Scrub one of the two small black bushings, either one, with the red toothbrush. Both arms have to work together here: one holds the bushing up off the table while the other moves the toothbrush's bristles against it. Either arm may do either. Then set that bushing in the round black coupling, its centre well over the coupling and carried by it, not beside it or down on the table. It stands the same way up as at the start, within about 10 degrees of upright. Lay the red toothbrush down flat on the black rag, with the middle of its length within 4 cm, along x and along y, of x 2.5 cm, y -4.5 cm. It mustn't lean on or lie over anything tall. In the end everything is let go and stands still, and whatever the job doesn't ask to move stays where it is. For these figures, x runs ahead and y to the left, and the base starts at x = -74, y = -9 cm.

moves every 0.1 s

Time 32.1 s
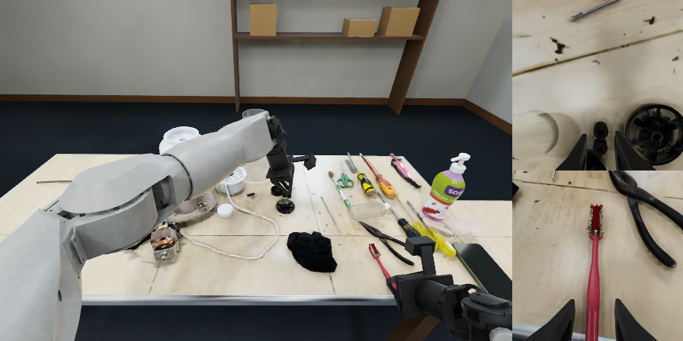C536 R573627325493569572599500510032e656601212 L524626398534594490473500404023e444567314 E500536

R500504500e504493504 L501507499
R500504500 L501508499
R501503501 L501506500
R500502501499500500500 L501506499
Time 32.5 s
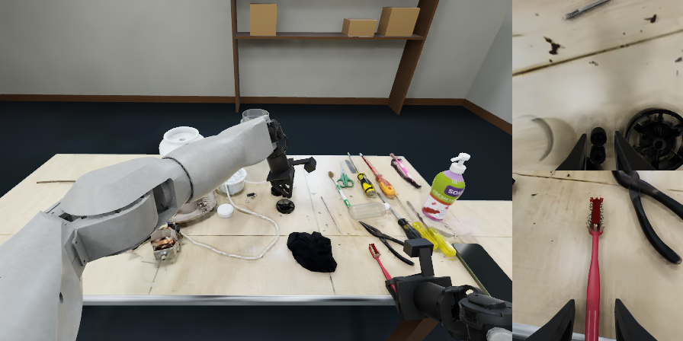C536 R573628324493570571599500510032e657600213 L524628397534594490473500404023e445568314 E500536

R499503500 L501505500
L501503500
Re502496502 L501502500
Re502496502 L501502501
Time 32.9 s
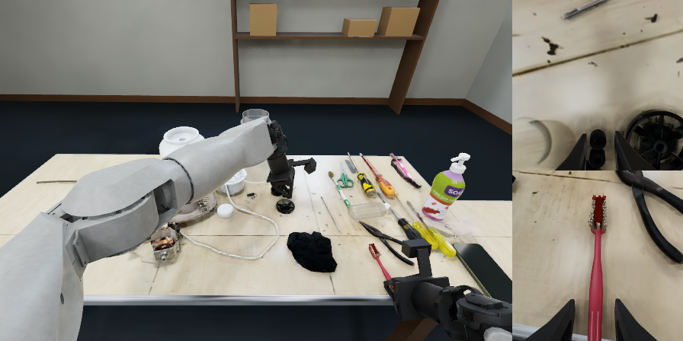C536 R572629324492570571599500511032e657600214 L525629397534594490473500404023e445568314 E500536

hold
hold
hold
hold
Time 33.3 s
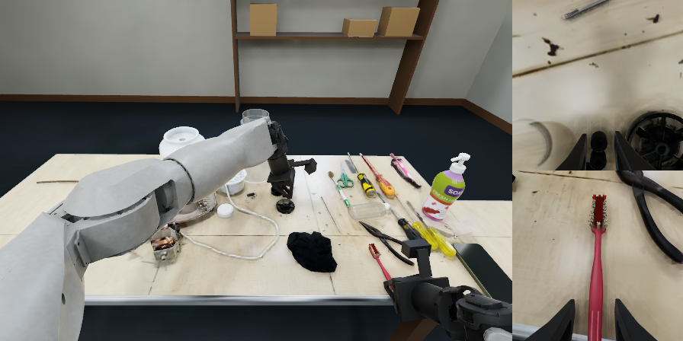C536 R572629324492570571599500511032e657599214 L525629398534594490473500404023e445569314 E500536

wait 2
R500501500500500500494 L500500500500500501495
R500501500500500500494 L501501500500500501495
R500500500500500500477 L501500500500500500485
R501500500500500500480 L502499500500500500488
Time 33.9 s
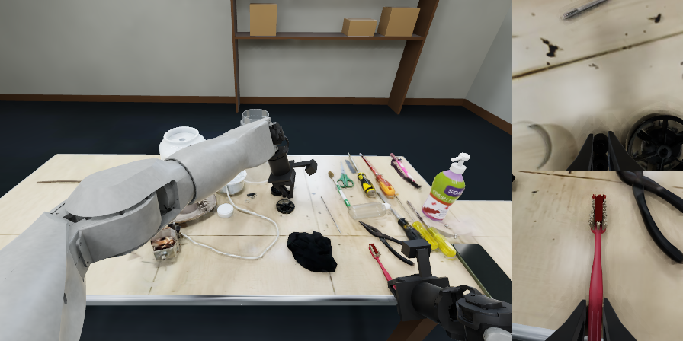C536 R572629324492570571599500511012e657599214 L525630398533594490473500404012e446569314 E500536

R500501500500500500486 L500499501500500500489
R500501499500500499490 L500499501500500500489
R500501500500500500491 L500499500500500500489
R500500500500500500491
hold
R500495500 L501495500
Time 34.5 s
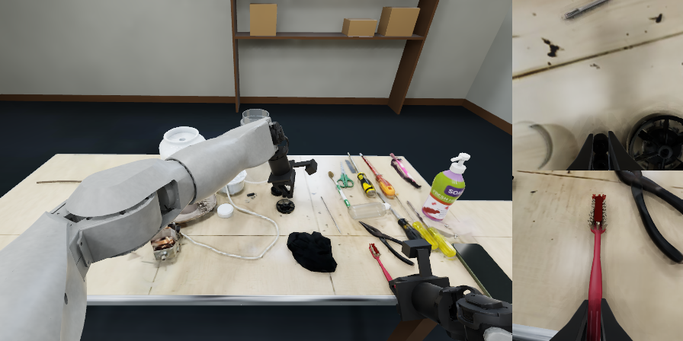C536 R573629324493570571599500510010e657599214 L525630398533594491473500404012e446568314 E500536

R500490500 L502490500
R499479503500499500491e506488510 L505481499500499499490
R498470505500498500491e507484515 L507472498
R495473519502493499491 L508472497501494496490
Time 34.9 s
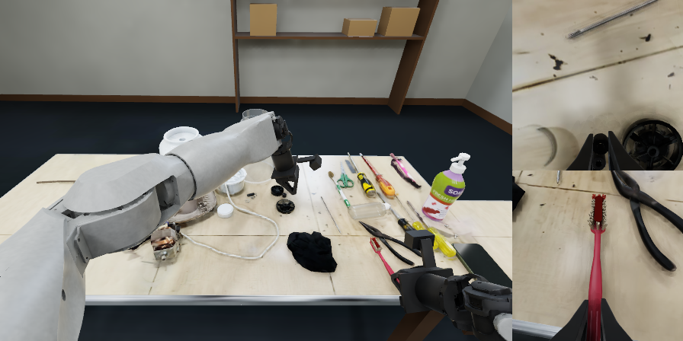C536 R572622326491571570599500513010e658596218 L529623396534594491474500403012e445567314 E500536

R492484530502490499491 L506478498502488493490
R490495536501489500491 L501489497502486492490e471514492
R488497538501488501491e494500530 L496498496502485492490e471521490
R493496528501492500491e500490525 L495507495500490495490
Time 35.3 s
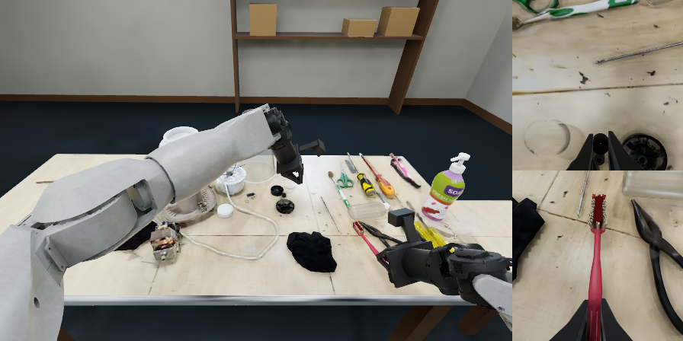C536 R567621337480571567596501528010e656599227 L530616396546589503493506400012e436569312 E500536

R494495531501491499491e500489527 L497506492499491495490
R493493539502489499491 L499498496501487493490
R495493534502492499491 L504495494501491494490
R493495532502493500491e496493526 L501500493501490494490
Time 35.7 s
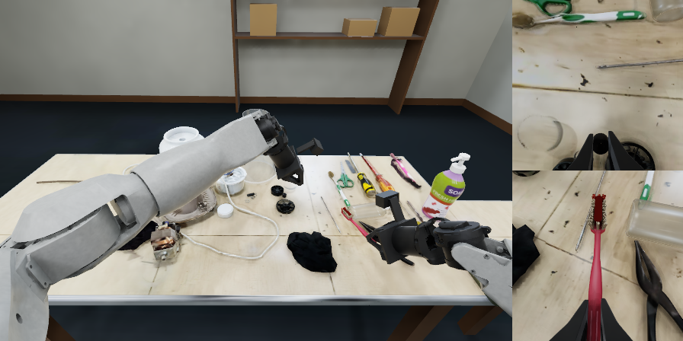C536 R566620349474571566593499538010e654598235 L531614395552585510506508400012e430574310 E500536

R487498530501489500491e497487529 L500500496502486493490
R492499528500490500491e499485526 L500501492500491494490
R496491540502490499491e495487532 L498504493499491495490
R492490544502488499491e491488536 L500500496501487493490
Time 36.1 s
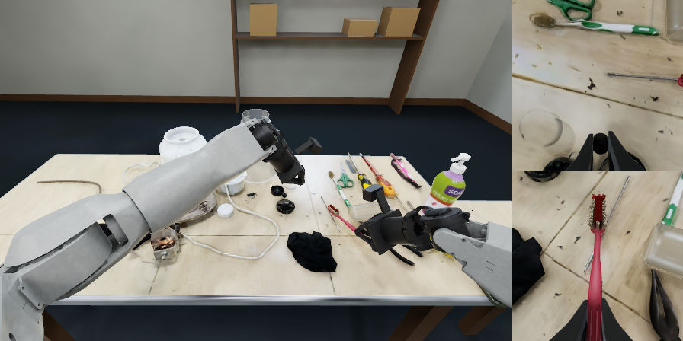C536 R562621357464571560586501551010e653593244 L532612395557579523526509404012e426583306 E500536

R493493535502490499491e493489529 L502499493500491494490
R489495536501489500491e490490532 L502505491500491495490e492518489
R490493537502489500491 L502502494501488493490e493520488
R493492532502492500491 L501499494500491494490
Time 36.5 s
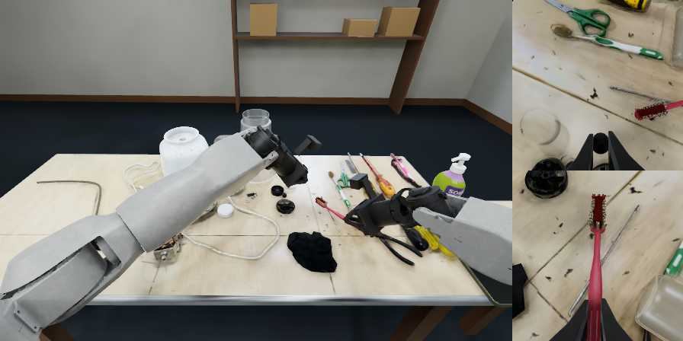C536 R558622369456572554577500563010e650590254 L533610393560573533541508409012e424591301 E500536

R492492525502496500491 L500500494500490494490
R490494518501496500491e494488520 L501500495501488494490
R491498513500497500491e497485517 L504503491500491494490e499519489
R493493514 L506506489499492495490
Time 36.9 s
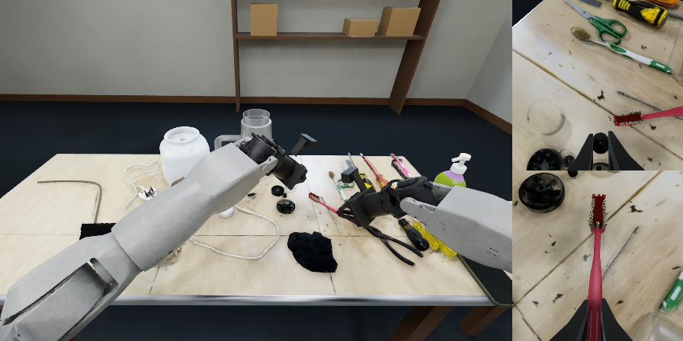C536 R555623374454572552574500567010e648588261 L532609393559567544555505417012e423599297 E500536

R494487514 L503499493501490494490
R492490510 L502496496501491494490
R494498504e500489508 L503502495500495496490e496504496
R495501503e501486507 L505507493500495496490e496503496
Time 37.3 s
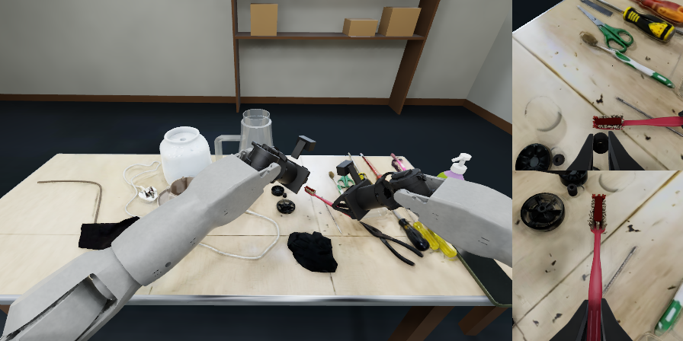C536 R552621377453572551574500568010e646586265 L534610391559563551565501424012e423604294 E500536

R497494506 L503505495501493496490
R501489509 L500501500501495497490
R500494504 L502508498
Re503489502 L502510497e487486504
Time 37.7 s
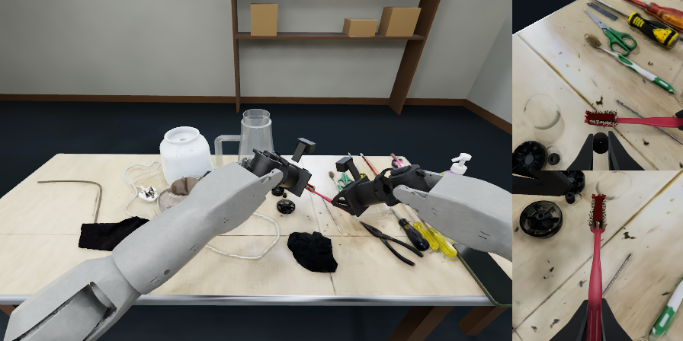C536 R552618379453571553574499567010e646584266 L533609391557560556569501428012e423606292 E500536

Re503490502 L500506498e487485505
R500495501 L496497502
R502492504 L492488508503498500490
R501502500 L497495503
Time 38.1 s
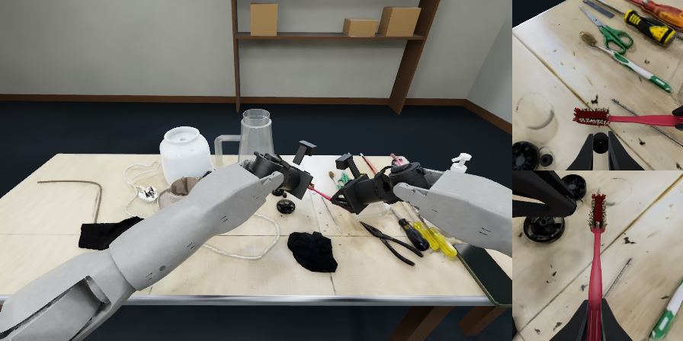C536 R551617379452570553574500567010e647581267 L534611390558560555569500427012e421603294 E500536

R499505498
R499502499
hold
hold
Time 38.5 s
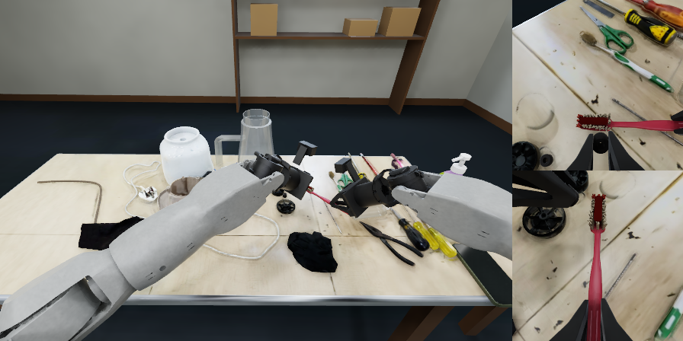C536 R551619379453571552574500567010e647581267 L535611390558560555569500427012e421603294 E500536

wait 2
R498496495
R496494490
R495491486
R496490485e508488496
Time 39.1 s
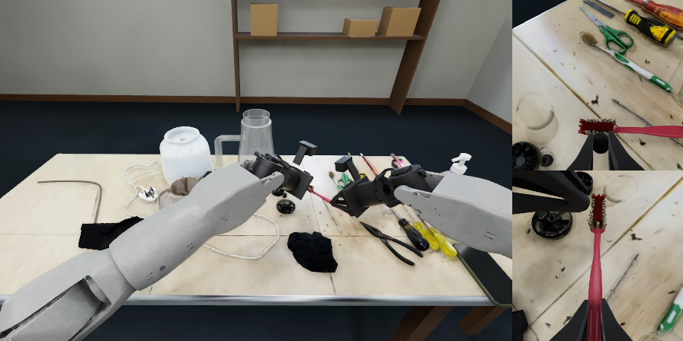C536 R550616376453571553574499567010e648580266 L535611390558560555569500427012e421603294 E500536

R497492492501499501491e507487497
R499489501504500502491
R495489508504500503491
R493497508
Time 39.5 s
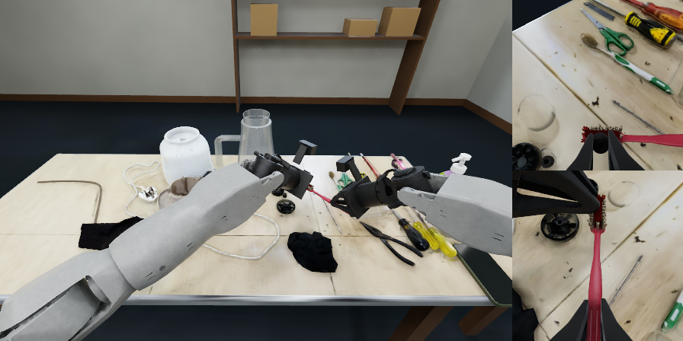C536 R550614375452568554574500567010e650577265 L535610390558559555569500428012e421603294 E500536

R497499501
R503499494e506489496
R507499490e510487491
R512495491501500501491
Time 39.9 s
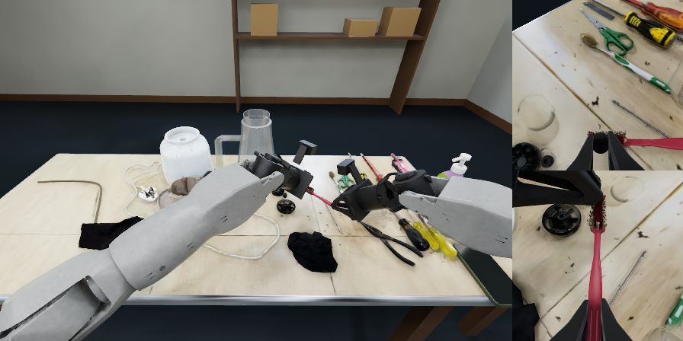C536 R551615373451568554574499567010e651575264 L535610390558559555569500427012e421603294 E500536

R504494500
R495498506
R488499509
R485499510501499501491
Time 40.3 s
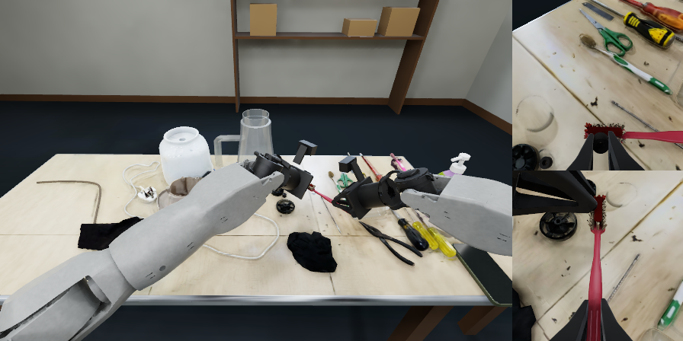C536 R550614375451567555574499567010e651575264 L535610390558559555569500427012e421603294 E500536

R495499502
R503499494e506491495
R507500489e510489491
R510496490
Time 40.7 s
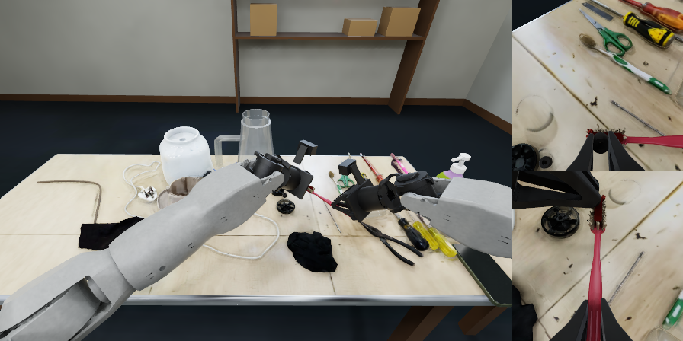C536 R551615373450567555574499567010e651573264 L535610390558559555569500427012e421603294 E500536

R503495499501501501491
R495498506
R488499509501500501491
R485500509
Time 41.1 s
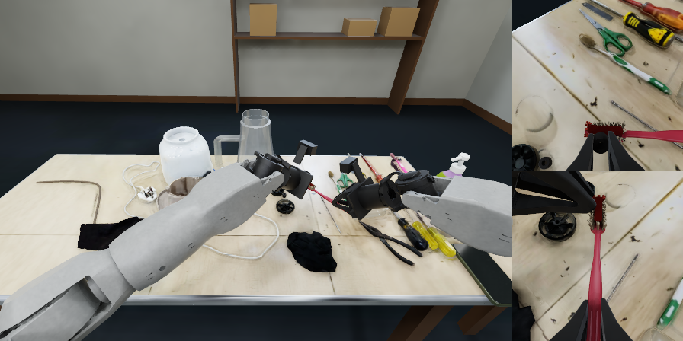C536 R550614375451566557575499567010e651573264 L535610390558559556569500427012e421603294 E500536

R494499502
R503498494501499501491
R508498490
R509499488
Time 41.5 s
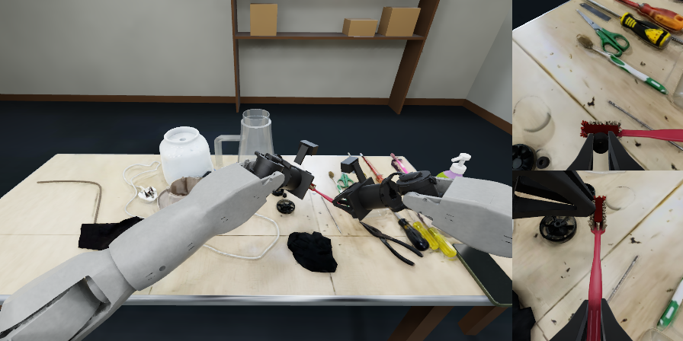C536 R551614374450565557575498566010e652573264 L535610390559559555568500427012e421603294 E500536

R500500497 L498500502
R492499505500499502491 L499500502
R487500509
R485500509e492499513 L502499499
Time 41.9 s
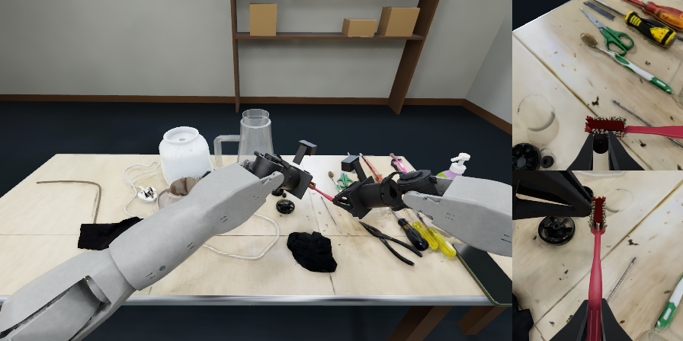C536 R551614376450564558575499566010e652573264 L534611391558560556569501428012e421603294 E500536

R494500501501499501491e499496504
R502497494
R508497490
R510498489
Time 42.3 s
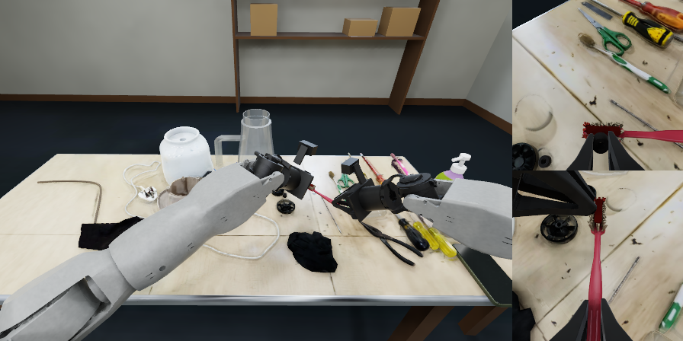C536 R551614374449564558574499567010e652572264 L535610390559560555568500427012e421603294 E500536

R501499497
R493500504501500501491
R488500509
R485500509
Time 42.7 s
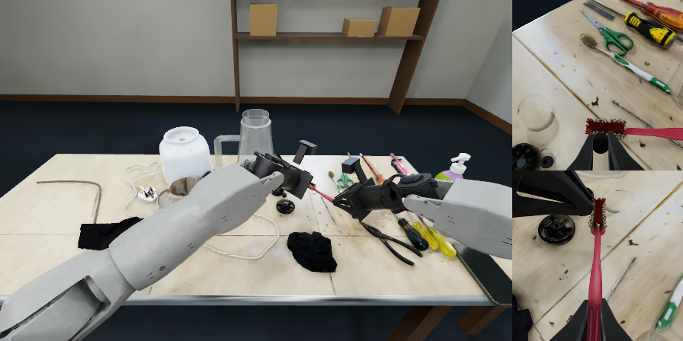C536 R550614375449563559575498566010e652572263 L534610390558559556569501428012e421603294 E500536

R493499502500499502491
R502499493
R504499493
R504498493
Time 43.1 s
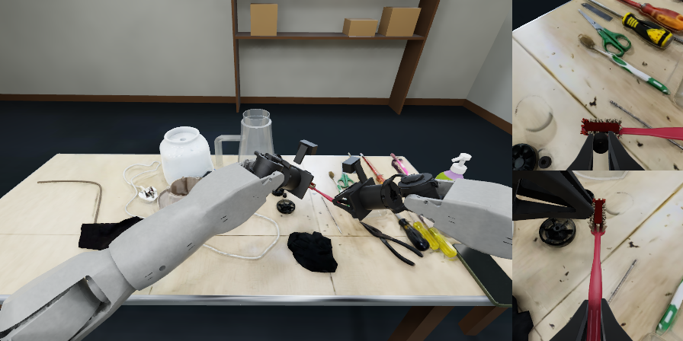C536 R551613375449562559575498566010e653572263 L535610390559559555569500427012e421603294 E500536

R504499493
R504500492
R501502494
R497502498
